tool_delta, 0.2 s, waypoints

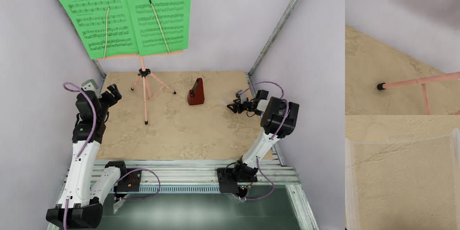R 388 817 555, -54 61 58, 77 9 63, 60. L -304 516 425, -12 28 95, 88 -41 23, 87. Camera 845, -1 87 50, 100 1 0

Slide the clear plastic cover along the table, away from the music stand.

R492517455470505512495 L500500500
